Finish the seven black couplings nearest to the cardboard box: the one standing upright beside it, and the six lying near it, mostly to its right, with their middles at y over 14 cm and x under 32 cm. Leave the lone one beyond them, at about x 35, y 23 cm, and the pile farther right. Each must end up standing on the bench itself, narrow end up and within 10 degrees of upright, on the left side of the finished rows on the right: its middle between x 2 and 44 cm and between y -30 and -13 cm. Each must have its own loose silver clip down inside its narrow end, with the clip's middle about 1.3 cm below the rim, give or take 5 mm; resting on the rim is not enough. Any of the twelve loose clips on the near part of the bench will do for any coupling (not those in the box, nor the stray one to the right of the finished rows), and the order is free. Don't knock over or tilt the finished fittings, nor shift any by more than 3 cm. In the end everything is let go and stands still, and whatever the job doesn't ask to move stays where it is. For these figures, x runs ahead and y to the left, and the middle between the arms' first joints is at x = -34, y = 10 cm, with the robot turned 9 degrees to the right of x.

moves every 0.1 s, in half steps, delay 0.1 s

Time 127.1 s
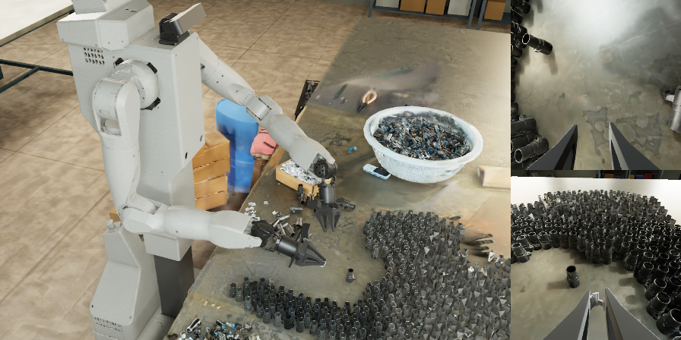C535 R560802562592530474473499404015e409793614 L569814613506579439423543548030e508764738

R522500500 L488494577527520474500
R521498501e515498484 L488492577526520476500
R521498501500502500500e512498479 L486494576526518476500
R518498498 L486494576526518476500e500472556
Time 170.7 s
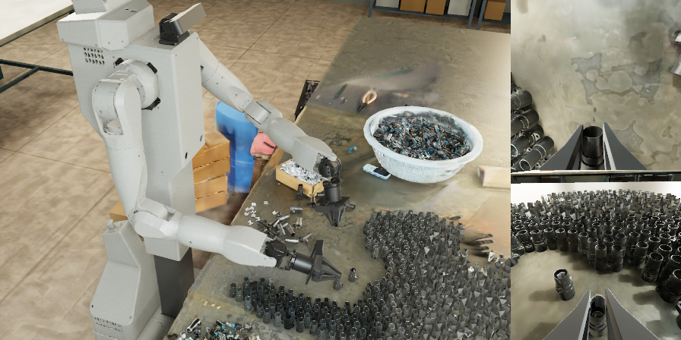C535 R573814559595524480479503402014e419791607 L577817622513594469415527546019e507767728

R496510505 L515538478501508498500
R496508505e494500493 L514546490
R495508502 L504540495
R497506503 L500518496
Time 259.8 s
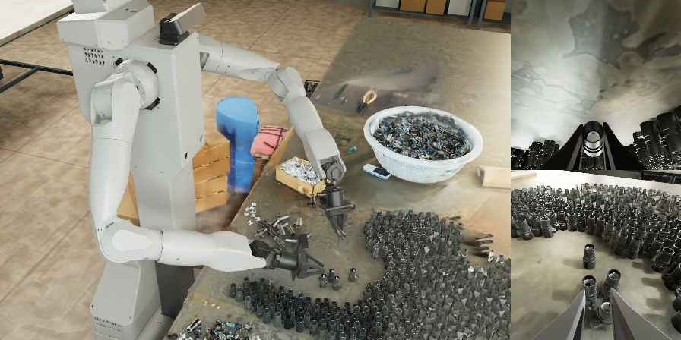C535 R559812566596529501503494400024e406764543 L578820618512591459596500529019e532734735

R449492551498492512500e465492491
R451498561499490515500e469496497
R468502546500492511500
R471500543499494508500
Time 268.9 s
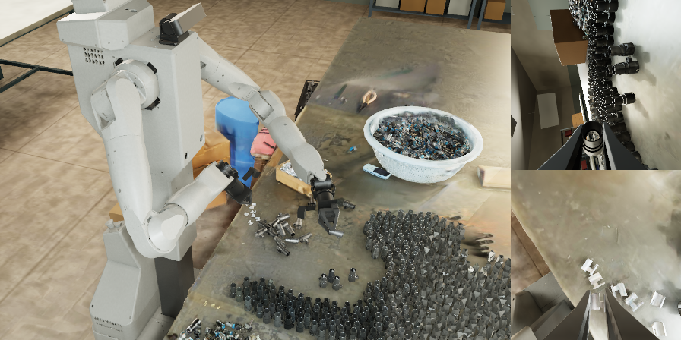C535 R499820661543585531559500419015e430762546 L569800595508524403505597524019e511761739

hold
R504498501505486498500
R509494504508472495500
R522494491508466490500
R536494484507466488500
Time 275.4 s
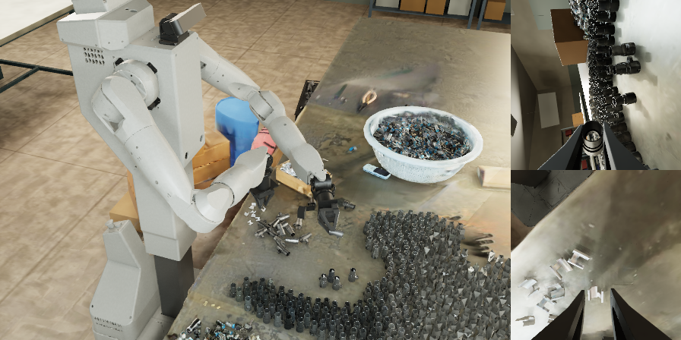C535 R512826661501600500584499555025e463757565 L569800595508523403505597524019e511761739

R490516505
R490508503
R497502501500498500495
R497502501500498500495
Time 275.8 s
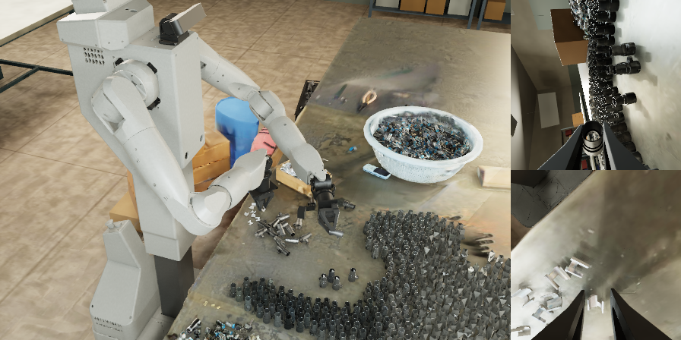C535 R511828662501600500584499555024e461760566 L569800595508523403505597524019e511761739

R497502501500500500494
R499502502500500500494
R499502502500500500494
R501502503500500500495
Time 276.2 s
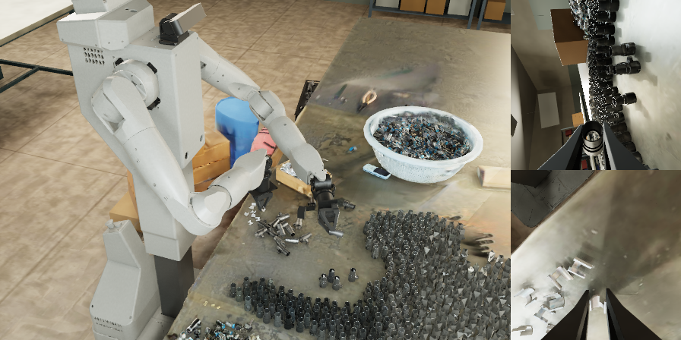C535 R511828662500600500584500555016e461760567 L569800595508523403505597524019e511761739

hold
hold
hold
R500486500500500500495
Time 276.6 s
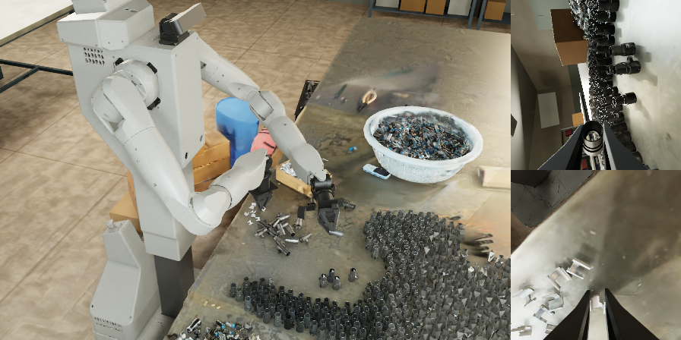C535 R511828662500600500583500555015e461760567 L569800595508523403505597524019e511761739

R500470500500500500507
R500460500
R501454498
R506466496
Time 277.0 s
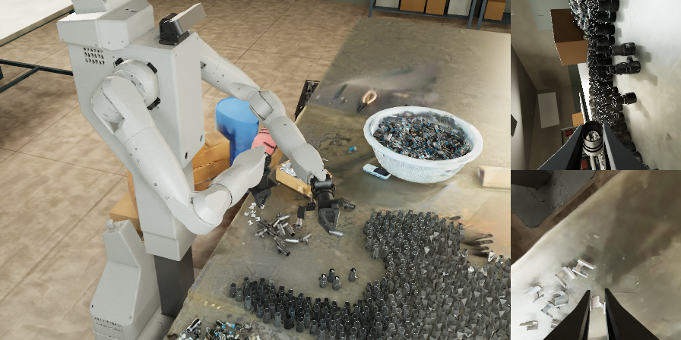C535 R510824663500600500583500555014e462759566 L569800595508523403505597524019e511761739

R504482495
R500494494
R498498493
R498496495
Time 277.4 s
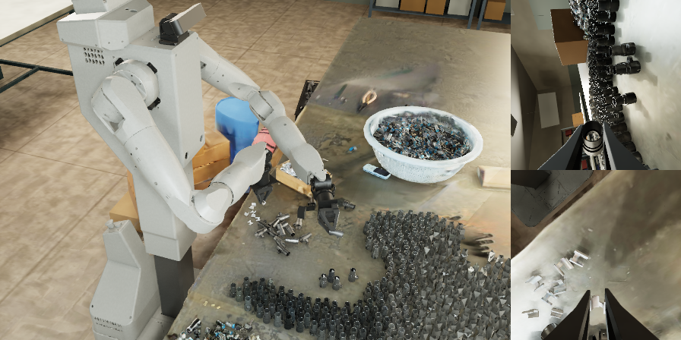C535 R511821663501600500583499555014e463757566 L569800595508523403505597524019e511761739

R500496496
hold
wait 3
R504476491510510497500 L497504492497492514500
R507452481517520494500 L493508485492484527500
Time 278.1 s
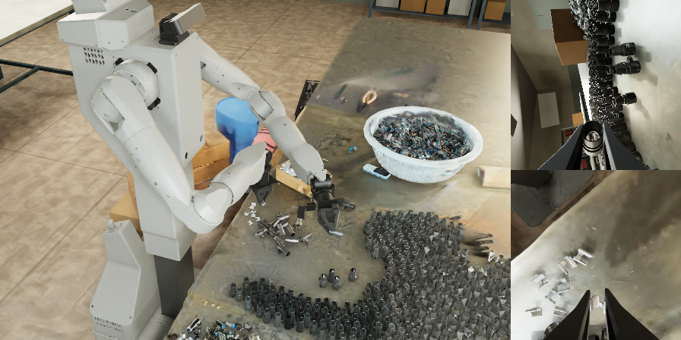C535 R511820662500600501584499554014e462757565 L569800595509523403504597523019e510762739

R509440469523528490500 L484514479491482535500
R503448463522530491500 L477518476492484533500
R495456462524530494500 L477518476494484534500
R494460459524530494500 L481518476494484534500
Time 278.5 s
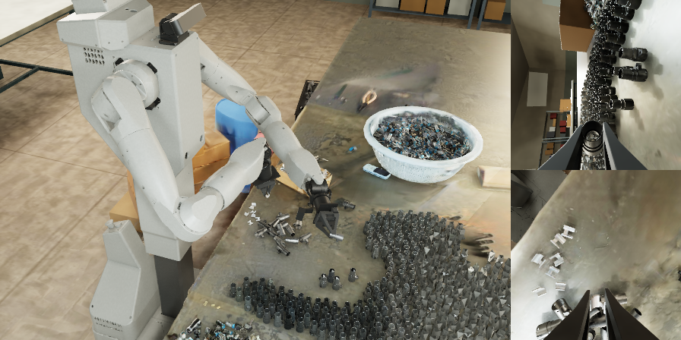C535 R515807657510598516592485536014e454757556 L568802591517520404480597516019e506767736

R496468449524532494500 L487510478492484533500
R494476442524532494500e395530467 L487512478492484533500
R490490436522532493500e384534473 L487510478492484533500
R486496435524534494500e377532479 L483514478494484534500
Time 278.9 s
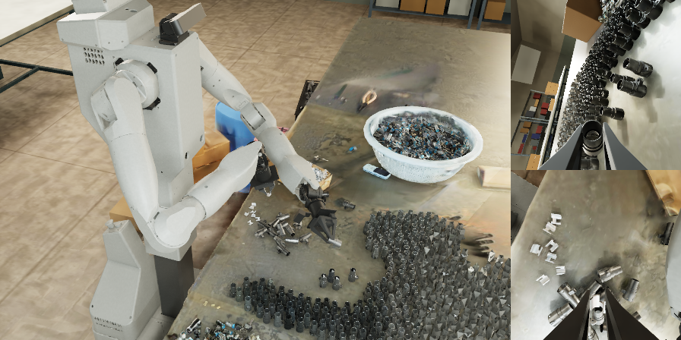C535 R517798647522594528596474513014e438760548 L567803588525519405457590507019e501772732

R482500433526534495500e372528482 L481516478494486534500
R485504426524536492500e371524485 L481512476494486534500
R489508421524540492500e369520491 L483512477493486536500
R485510422526540493500e366520498 L485510477493484536500
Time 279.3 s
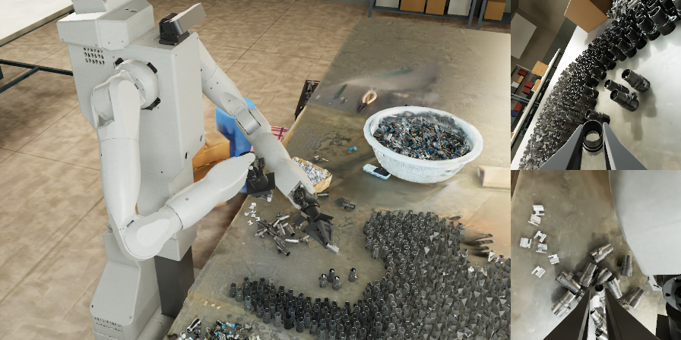C535 R518795636534587536594468489015e420764545 L565806584531521407436577497019e495776728

R484514417526542493500e363518506 L483512477494486534500
R486514413527544491500e360518513 L481514476494486534500
R487514410530548490500e361516522 L483512477493486536500e458524465
R487514405530550490500e360516530 L484512479493486536500e458524463
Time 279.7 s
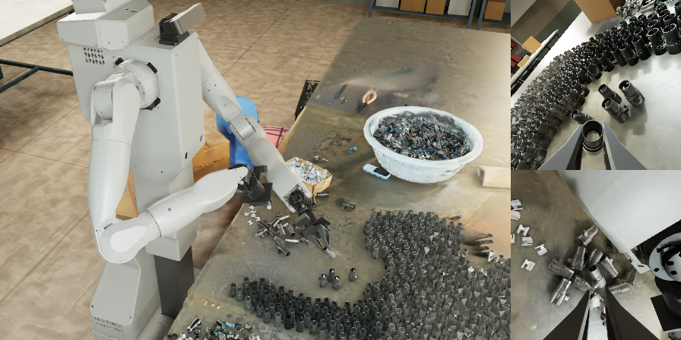C535 R518795625545580538588466467015e403767546 L564808580536525410421559485019e489780722

R488514414527546491500e377516532 L481514478493488536500
R489514423524542492500e391514534 L479516475493488536500
R488516431522536493500e407514536 L481516476493488536500
R489516444517532496500e423514535 L483514477493488536500
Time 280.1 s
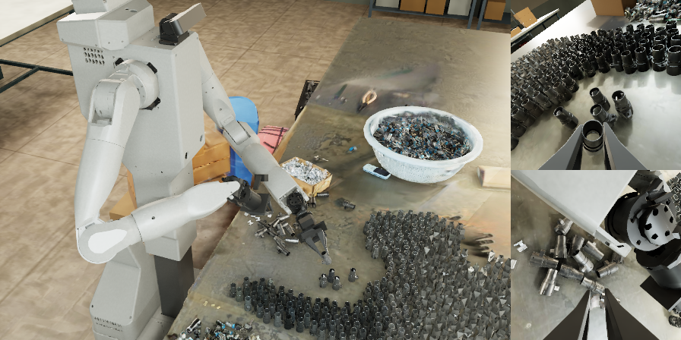C535 R518795613558573537577467446015e389769549 L562810577538530412411537474019e483783716

R491516456514526497500e440514535 L486516480493488536500
R492516476513520499500 L488516481493488536500
R498512482511516498500 L484518479494488534500
R505506474510518495500 L484522479494490534500
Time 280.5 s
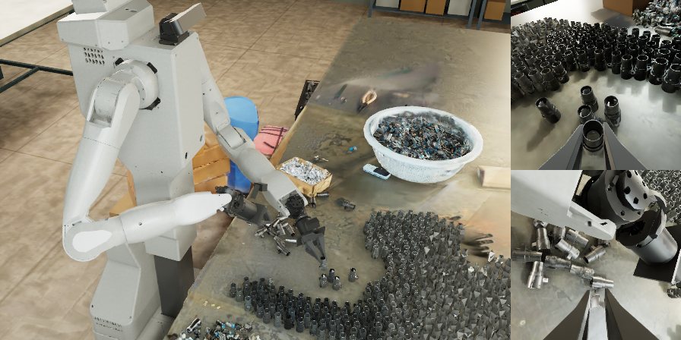C535 R518796604566568532565470430015e379771555 L561813573538535414408513464019e477785709

R507506471510518495500 L489526485497494520500
R505510474510518497500 L492532493500498506500
R506512479511516498500 L496520499
R508508478511516498500 L499512502
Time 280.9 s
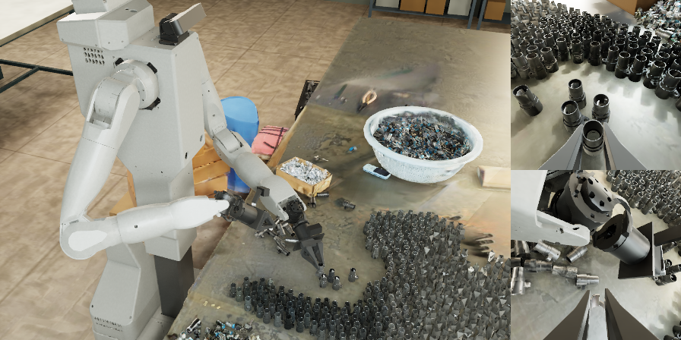C535 R520795598572563528555472421015e375774560 L559817571537538415408501460019e474786704

R512506473510518497500 L499502502500500500514
R516508476510520497500 L502498501498502499514
R517510479510520497500 L500500500500502500510
R517510479510518497500
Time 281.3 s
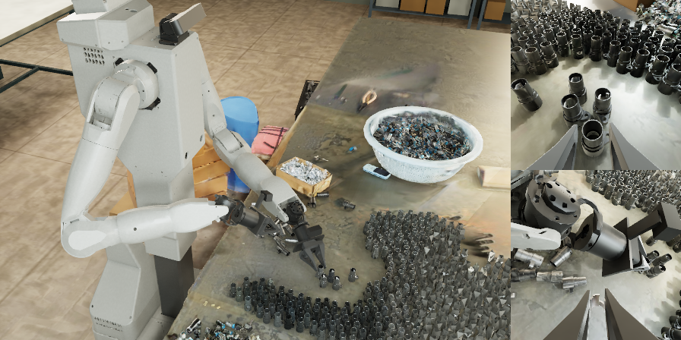C535 R524795592577559522544476413015e375778567 L559819571537538415408501460031e474786704

R519508479510518497500 L495482519504502500500
R521506478510520497500 L488464538507504498500
R521506484510516497500 L490464560511508498500
R519506490508514497500 L495484575518510498500
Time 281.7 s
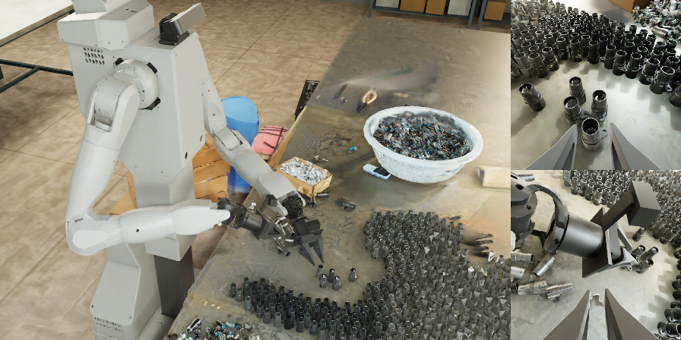C535 R528795587581556516532480407015e376782574 L557813574535540415407502463031e474786709

R518506487505512498500 L502494580518510498500
R516504487507512498500 L504498581520508499500
R516506487507512498500 L502500580520508499500e514492565
R518504486505514498500 L502496580520510499500
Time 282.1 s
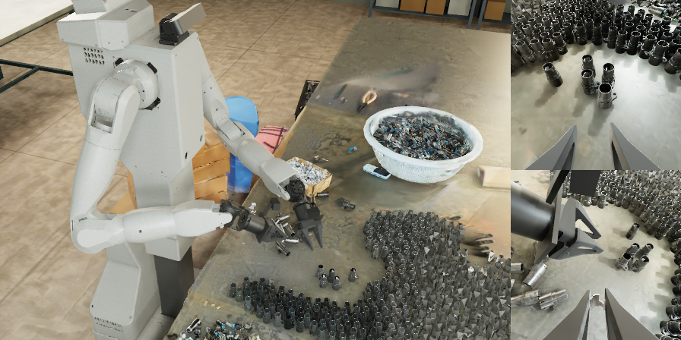C535 R530796585583555511524484404015e378784580 L557811589530550419405507469031e478785722

R512504492504508500500 L500500551511506500500
R511502493505508498500 L507502556513504499500
R513502488505510498500 L502500563517508500500
R517504483505514498500e516508519 L499496577520510499500
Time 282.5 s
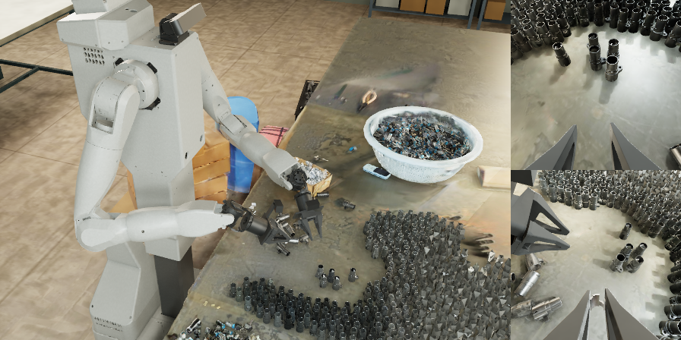C535 R533796582584553507517486402015e380786584 L556811601526558423404509474031e480783732

R513504494504508500500 L510498557514504497500
R512504492503508499500 L511498556513504499500
R512506485505510498500 L503494561517508500500
R515508484507512498500 L501492575520508499500
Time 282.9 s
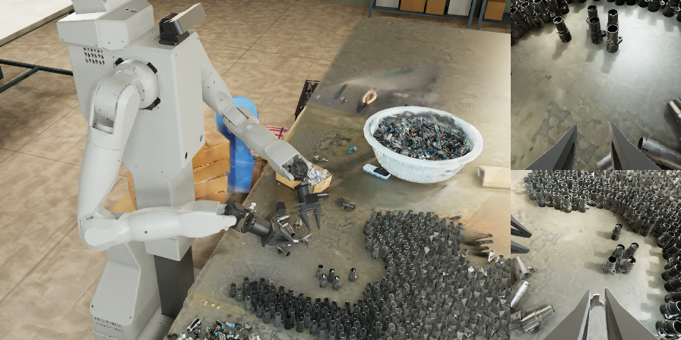C535 R535797580585552503510489401015e382788587 L556811612522566428403511480031e484780742

R509506493504508500500 L512496558514502497500
R512504492503508499500 L509498555513504499505
R512506485503510497500 L503498561516506502505
R515508482505514498500 L501494575521508501500
